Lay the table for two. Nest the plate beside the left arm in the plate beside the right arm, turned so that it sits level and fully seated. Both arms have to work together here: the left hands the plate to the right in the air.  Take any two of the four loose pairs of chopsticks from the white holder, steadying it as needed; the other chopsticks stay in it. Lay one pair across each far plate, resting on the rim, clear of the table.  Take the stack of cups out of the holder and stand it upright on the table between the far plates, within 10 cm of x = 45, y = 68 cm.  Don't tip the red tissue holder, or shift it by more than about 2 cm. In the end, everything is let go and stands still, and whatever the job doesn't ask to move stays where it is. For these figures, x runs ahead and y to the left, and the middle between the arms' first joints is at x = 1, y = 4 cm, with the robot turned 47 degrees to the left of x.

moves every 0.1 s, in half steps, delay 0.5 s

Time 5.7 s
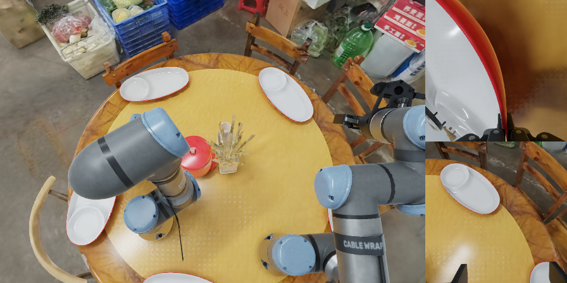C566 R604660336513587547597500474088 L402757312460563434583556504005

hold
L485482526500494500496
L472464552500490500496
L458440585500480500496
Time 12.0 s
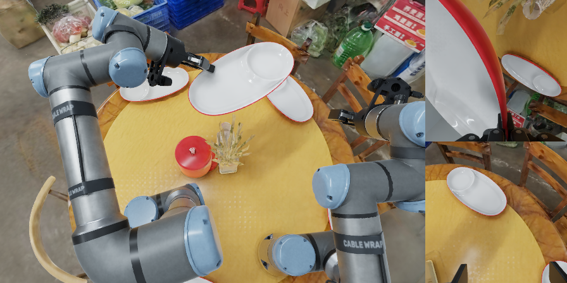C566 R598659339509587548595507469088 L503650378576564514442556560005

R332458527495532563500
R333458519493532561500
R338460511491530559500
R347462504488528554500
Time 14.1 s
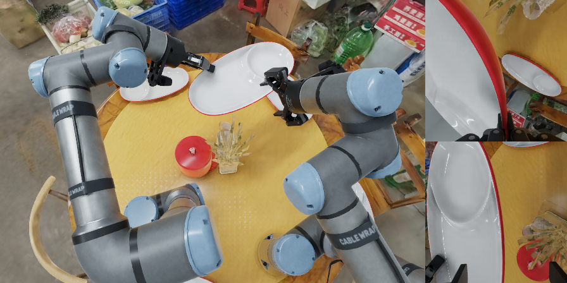C566 R539644348466581548546559434088 L503650378576564514442556560005

R491520513500500500462
R493520513500500500477
R493520511500500500477
R493518511500500500481
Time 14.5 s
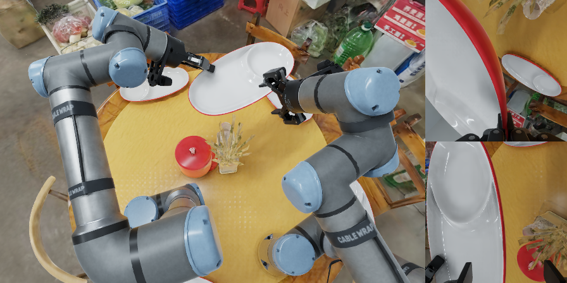C566 R539645349466581548546559434071 L503650378576564514442556560005

R495516509500500500493
R495512507
R497512506
R497512506
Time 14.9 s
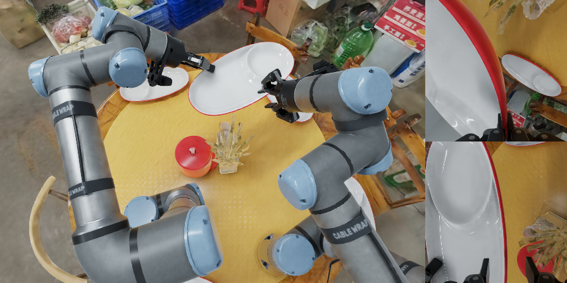C566 R537647350466581548546559434037 L503650378576564514442556560005

R497512506
R497512506
R496510504
R496510504
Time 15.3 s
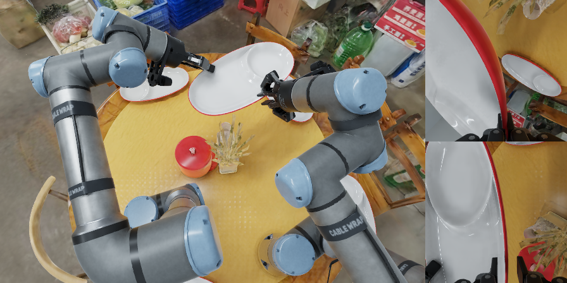C566 R537649352466581548546559434025 L503650378576564514442556560005

R496510504
R498508504
R498508504
R498508504
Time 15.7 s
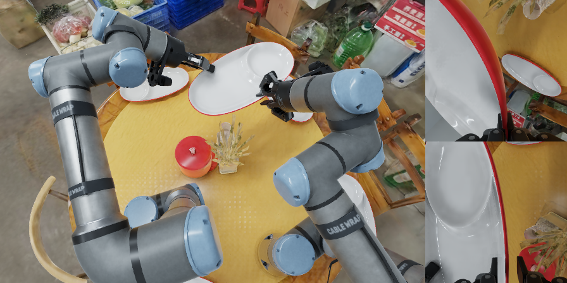C566 R536650352466581548546559434025 L503650378576564514442556560005

R498508504
R498508504
R498508504
R498508504
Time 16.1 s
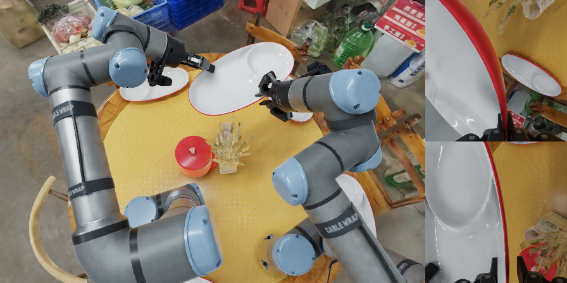C566 R536651353466581548546559434025 L503650378576564514442556560005

R498508502
R498508502
R500506502500500500476
R500504500500500500476
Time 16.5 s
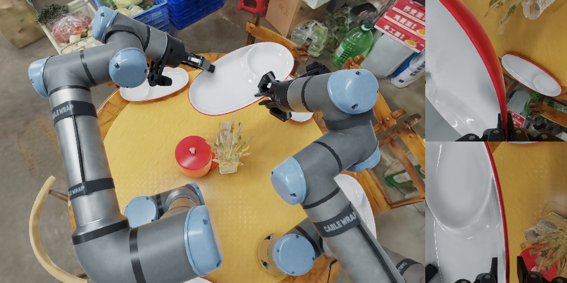C566 R535652353466581548546559434025 L503650378576564514442556560005

R500502500500500498476
hold
R502502500500500498485
hold
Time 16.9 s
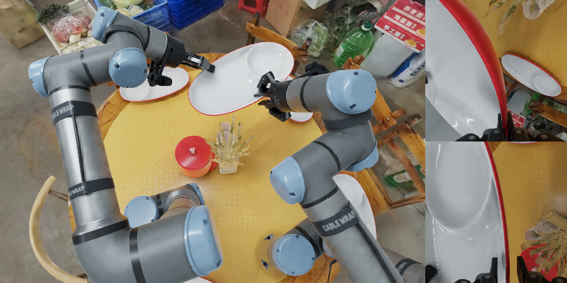C566 R535653354466581548546559434025 L503650378576564514442556560005

hold
hold
hold
hold
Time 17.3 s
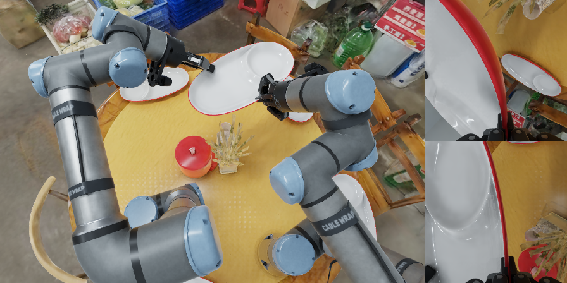C566 R535653354466581548547559434005 L503650378576564514442556560005

L500500500498500500520
L500500500500500500520
L500500500500500500520
L500500500500500500520
L484486498500500500507
L467472494
L441452491
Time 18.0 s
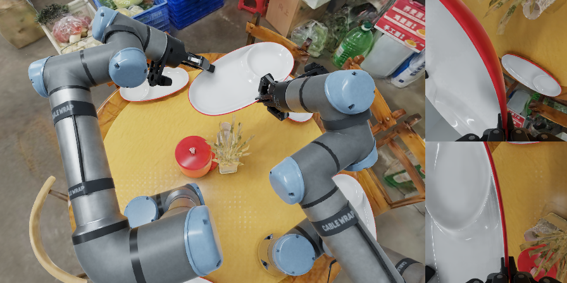C566 R535653354466581548547559434005 L503650378576564514442556560005

L422436487
L408426484
L401418483
L407422483
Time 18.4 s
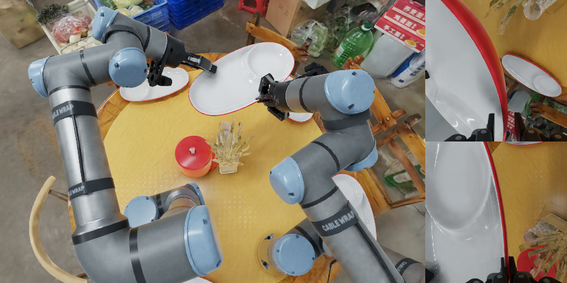C566 R536653354467581548547558434005 L502650378576563514442556560025

L414428484
L438448487519516504500
L459468493539532508500
L477482495570560512500
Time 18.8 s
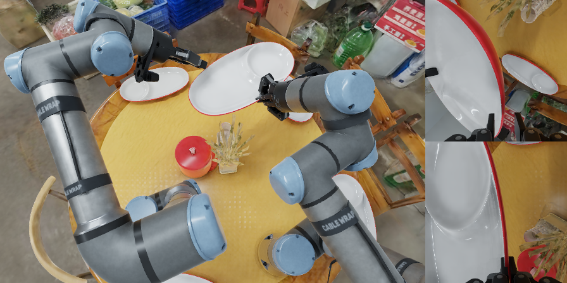C566 R535653354466581548547558434005 L494643377576563514442556560025

L488492497597580517500
L494496499615596521500
L496498500628606524500
L496500500632610525500
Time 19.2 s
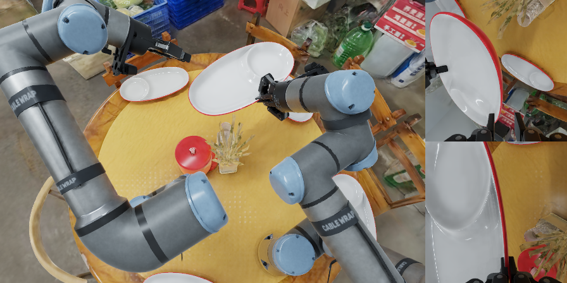C566 R535653354466581548547559434005 L484635375576563514443554562025

L496500500636612525500
L498500500624604524500
L498500500613594521500
L498500500582568515500
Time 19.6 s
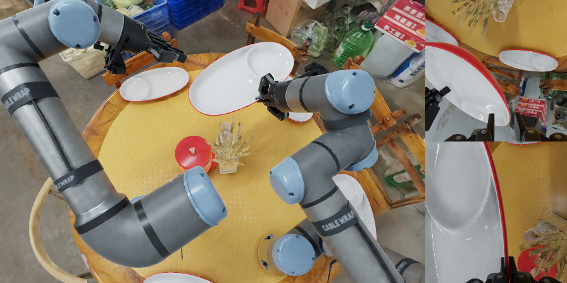C566 R535653354466581548547559434005 L482633374576563514464524590025

L498500500553544510500
L498500500529524507500
L498500500514512502500
L498500500506506501500
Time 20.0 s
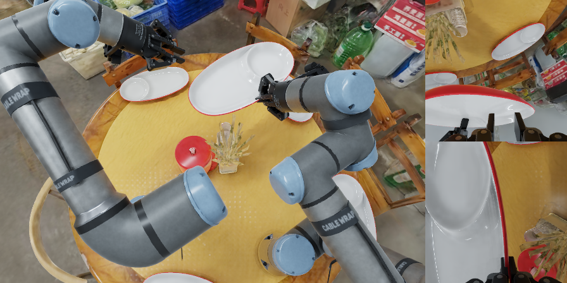C566 R535653354466581548547559434005 L482633374576563514507470595025

hold
hold
hold
hold
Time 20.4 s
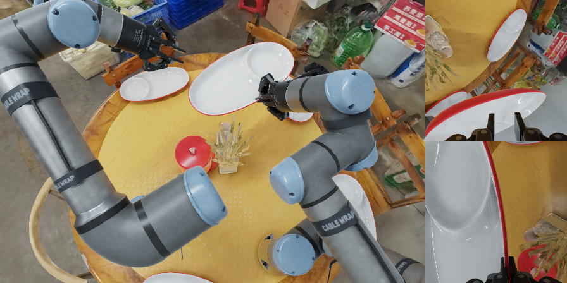C566 R535653354466581548547559434005 L482633374576563514530447579025

hold
R502500502
R511506505498498498496
R523514509497494494496
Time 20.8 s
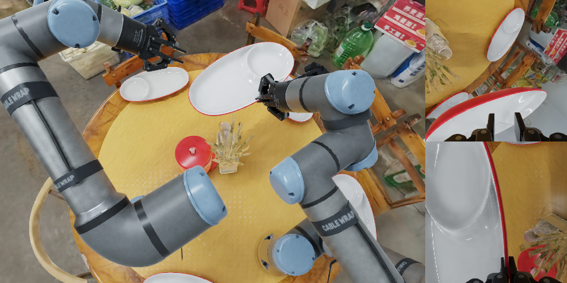C566 R535653354466581548547559434005 L482633374576563514531446578025

R538526514495490491496
R555538520492484487496
R573546524490480485496
R590554526490476483496
R604560526488472485496
R618564525488470487496
R628566524489468491496
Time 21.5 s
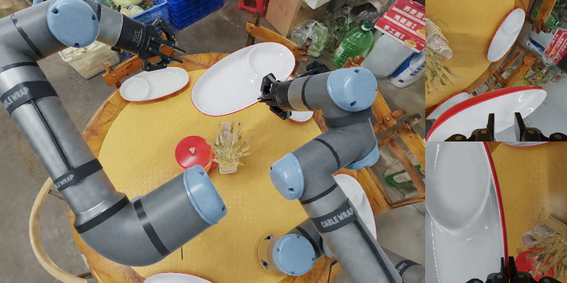C566 R538655355467582546549557434005 L482633374576563514531446578025

R637566518489466495496
R643564514492466499496
R646562509494466503496
R647558503497468506496
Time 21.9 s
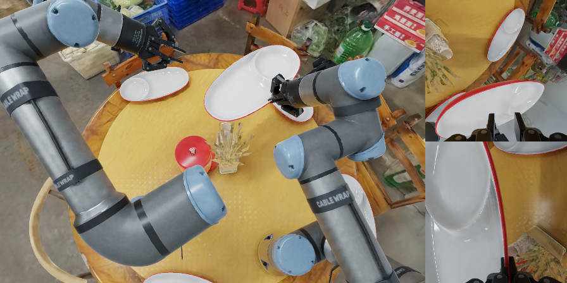C566 R548661358469586540559550437005 L482633374576563514531446578025

R645552497501472510496
R638546494504474514496
R630540491506478513496
R617534488508482515496
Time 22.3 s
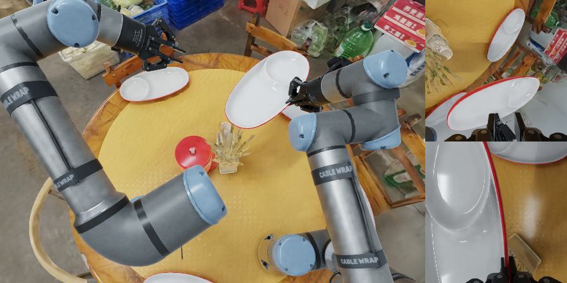C566 R564669360467589531569546444005 L482633374576563514531446578025

R601528488510484513496
R583522488509488511496
R559516491507492507496
R538510494505496506496
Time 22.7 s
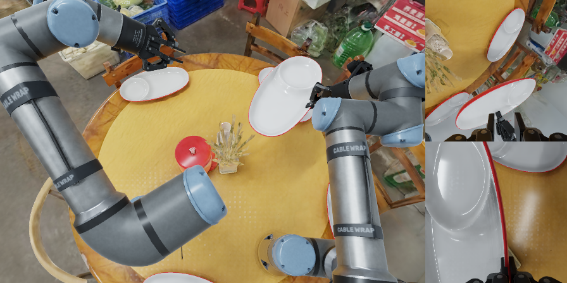C566 R581675360460588526574548453005 L482633374576563514531446578025

R522506497
R510504499
R506502499
hold
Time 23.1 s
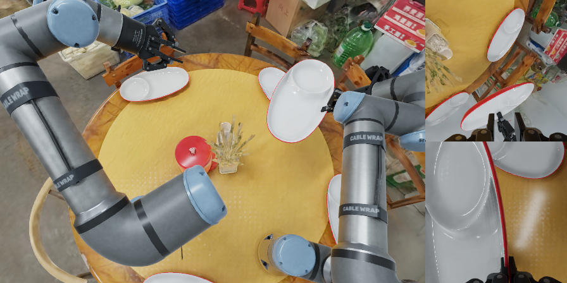C566 R594679359454585526574553460005 L482633374576563514531446578025

hold
R506504499
R520516496500498498496
R543534489500494496496
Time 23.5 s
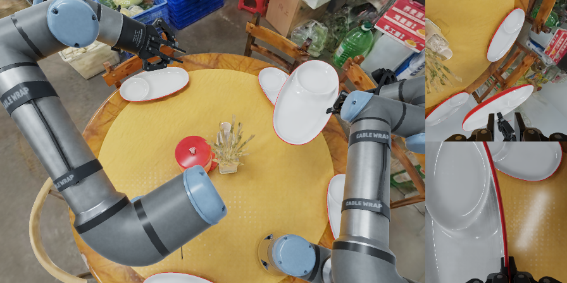C566 R598680358452584527574555461005 L482633374576563514531446578025

R572556478499492492496
R601580464499488488496
R627602447496486486496
R647622429494482485496
R662636407494480485496
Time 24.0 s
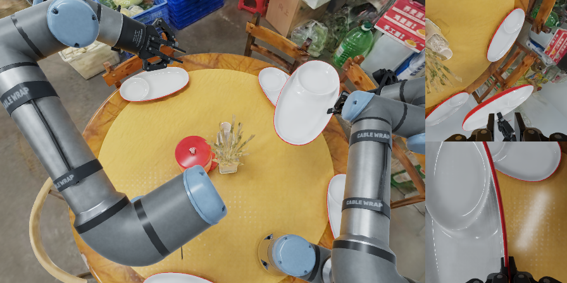C566 R599680358452584527574555462005 L482633374576563514531446578025

R672648384492476487496
R673656359493474489496
R630622384493480493496
R624624369494478497496
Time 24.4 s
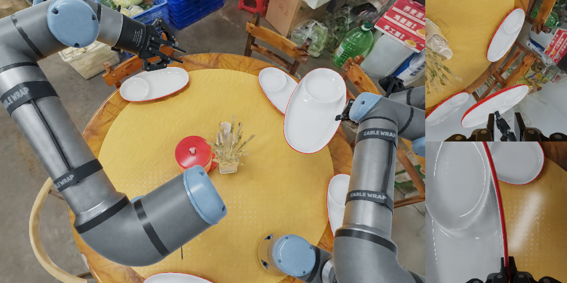C566 R610688355455586525578551465005 L482633374576563514531446578025

R618626354494476499496
R617634329494472503496
R611640310494470505496
R581608348496476504496
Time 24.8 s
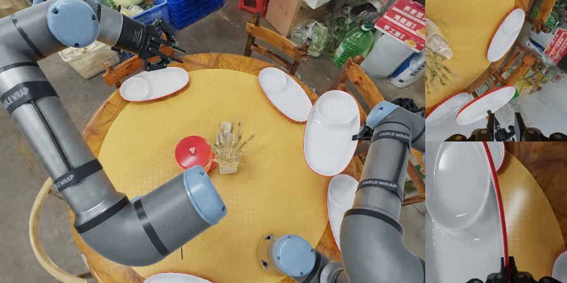C566 R630705343458589519584545471005 L482633374576563514531446578025

R569604345497476508496
R555598345499476510496
R546598338499476512496
R536594341501476512496
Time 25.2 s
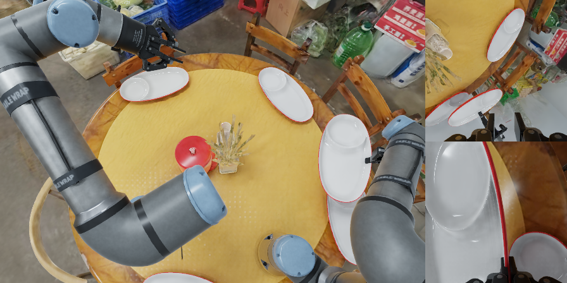C566 R646720326458590512587544479005 L482633374576563514531446578025

R525584354501478512496
R516568377503482512496
R508550409501488510496
R503534439501492506496
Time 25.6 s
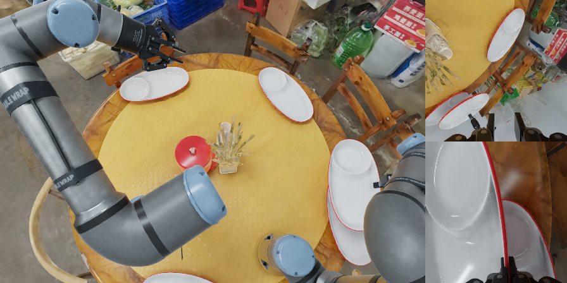C566 R655733306455589507588546488005 L482633374576563514531446578025

R500520464500496504496
R498512480
R497508490
R497504494
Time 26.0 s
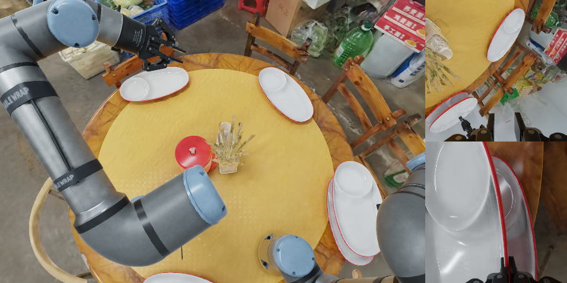C566 R660743289450587503587550496005 L482633374576563514531446578025

R498504496
R498504498
R498504498
R498502498
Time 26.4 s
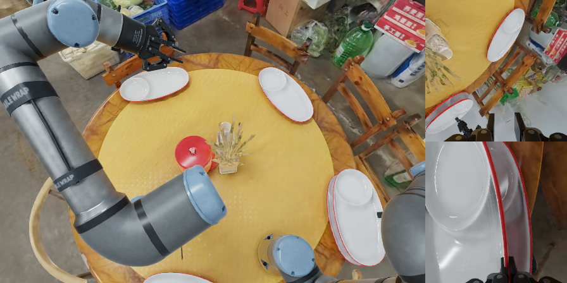C566 R660746284449586502586551498005 L482633374576563514531446578025

R498514500500498498496
R500524500500498496496
R500534502499498494496
R500540502499498494496
R500544502
R498544502
R498538500
R498532500
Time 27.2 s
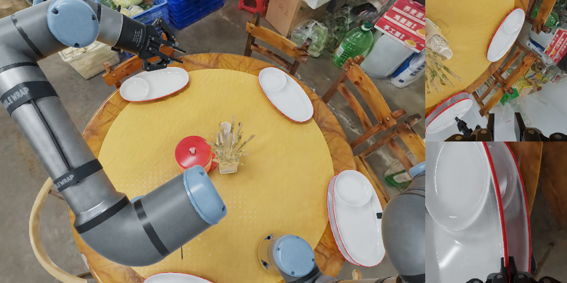C566 R660747283449586502586551499005 L482633374576563514531446578025

R498524500
R498518500
R498514500
R498510498
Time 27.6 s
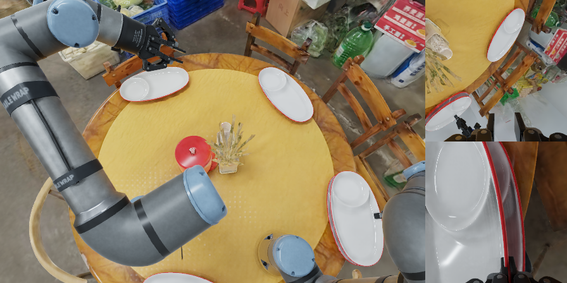C566 R660752284451587502587549499005 L482633374576563514531446578025

R498506498498500500514
R498504498498500500508
R498502500498500500508
R498502500500500500508
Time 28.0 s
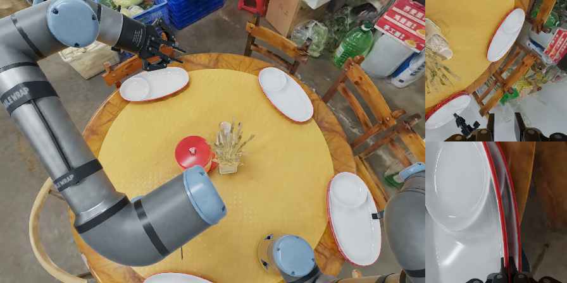C566 R660755284451587502587549499005 L482633374576563514531446578025

R504492500
R510480499
R516468500500500500528
R524456499500500500528
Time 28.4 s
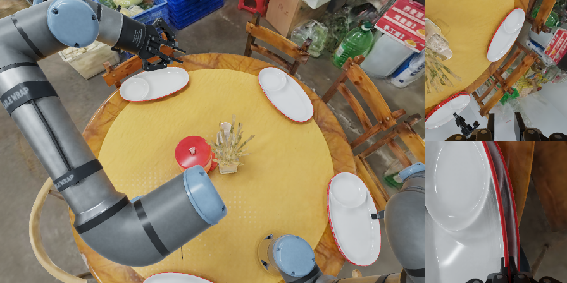C566 R660756284451587501587549499007 L482633374576563514531446578025

R540426499500500500528
R554400498500500500528
R562386497500500500518
R566380496
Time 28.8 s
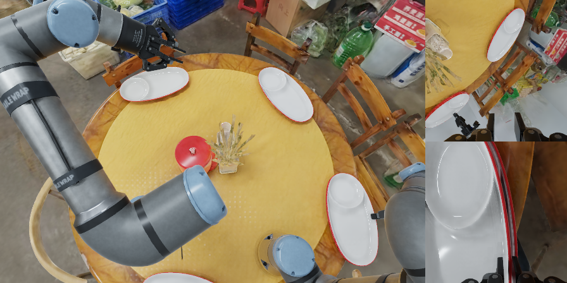C566 R661755284451587501587549499013 L482633374576563514531446578025

R550408498
R534436498
R518464498
R508480499
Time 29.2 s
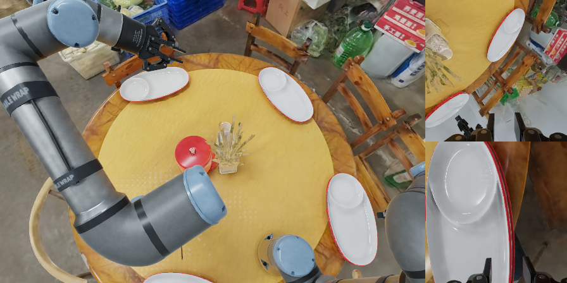C566 R665748284451587501587549499039 L482633374576563514531446578025

R504490500
R502494500
hold
hold
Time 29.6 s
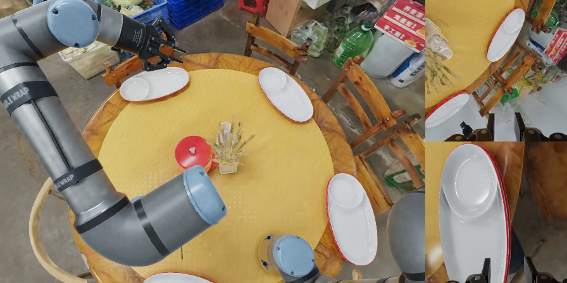C566 R672736283451587501587549499040 L482633374576563514531446578025

hold
hold
L500518502498506500500
L503568508490524499500
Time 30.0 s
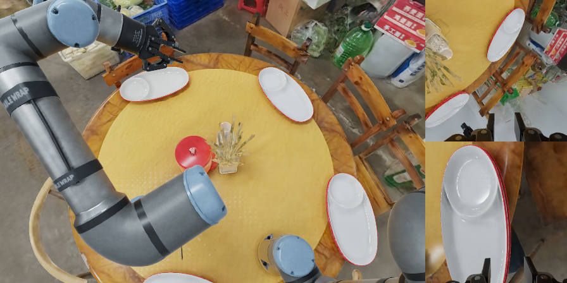C566 R672735283451587501587549499040 L482633374576563514531446578025

L509642507477550497500
L522722497465580492500
L537788474454608485500
L535740472462592486500
L547762440457606477500
L538690447470578481500
L543710419463588474500
L544712396458594469500
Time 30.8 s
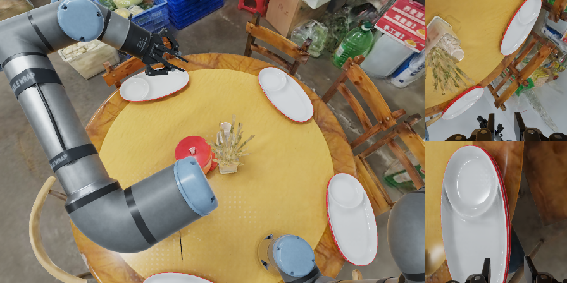C566 R672734283451587501587549499040 L482648375578563495545451575025

L541706383456592467500
L532668394462578470500
L521614421473554477500
L510568450482532486500
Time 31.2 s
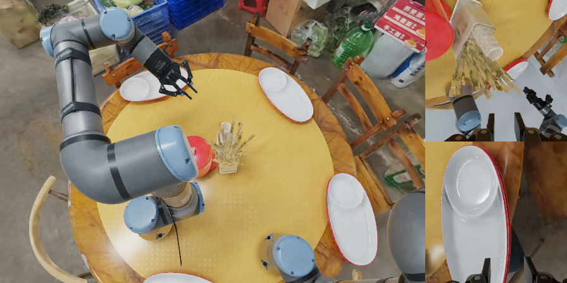C566 R672734283451587501587549499040 L487678370571553454569458559025

L505536473491518491500
L502518486496508496500
L501508494
L500504496
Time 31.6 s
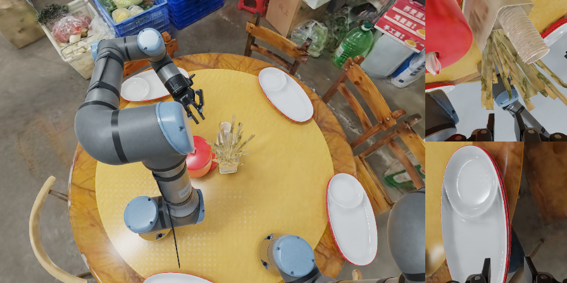C566 R672734283451587501587549499040 L492701358554535423582457538025

hold
hold
hold
L505504489
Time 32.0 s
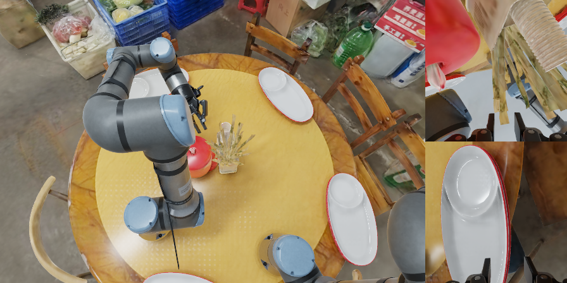C566 R672734283451587501587549499040 L493707354547528416583455532025

L512506481
L517508472
L520508467
L522508465
L522508463
L524510463
L524510463
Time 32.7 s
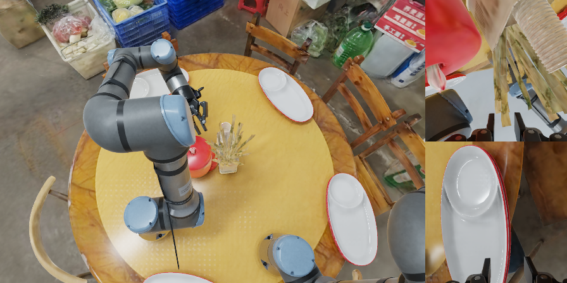C566 R672734283451587501587549499040 L494708352547528416584455532025

L524512463
L522512463
L518510468
L515508474
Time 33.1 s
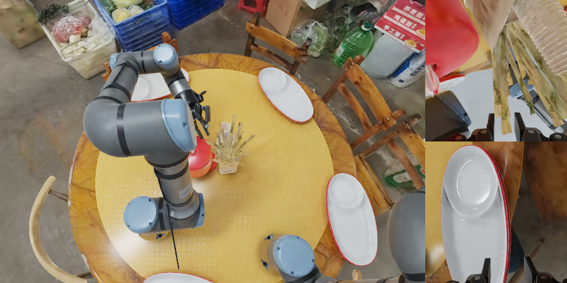C566 R672734283451587501587549499040 L496709348547528416584455532025

L512504481
L509504487
L507502489
L505502493
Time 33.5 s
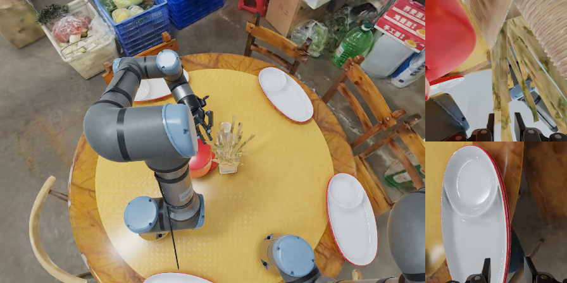C566 R672734283451587501587549499040 L499711344547528416584455532025

L504500496500500500476
L502500498500500500476
L502498500500500500476
hold
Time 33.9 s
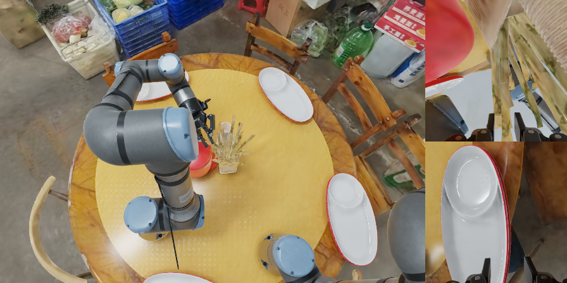C566 R672734283451587501587549499040 L500712341547528416584455532025

L502498500500500500491
L502498500500500500493
L492482499500500500493
L484464498500500500493
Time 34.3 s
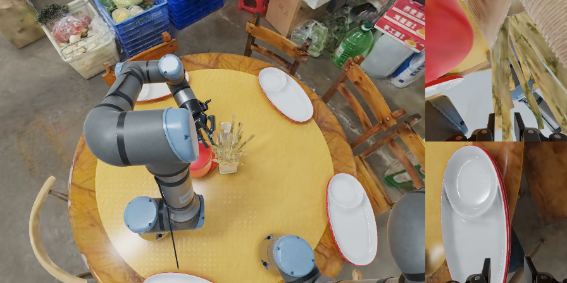C566 R672734283451587501587549499040 L500712340547528416584455532017

L465432496
L451404494
L439380491
L430362488
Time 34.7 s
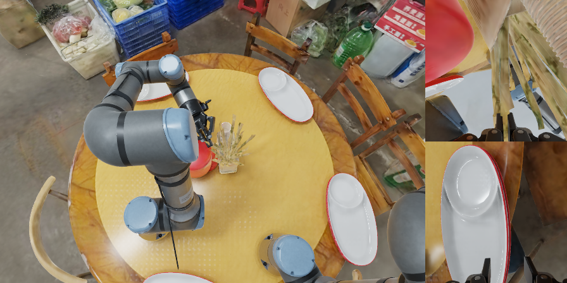C566 R672734283451587501587549499040 L500712340547527416584455532008

L424352485
L420346483
L401352483
L385356481
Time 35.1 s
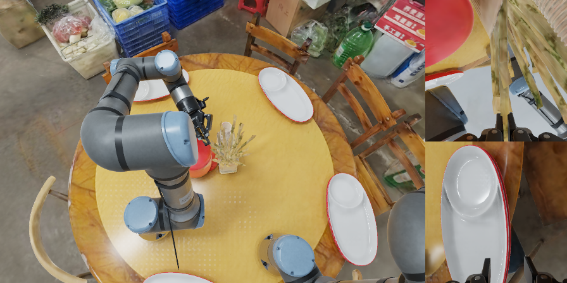C566 R672734283451587501587549499040 L497705340546527416584455532008

L406394485
L401396493502500500493
L400394504506500499493
L434390542515502494493
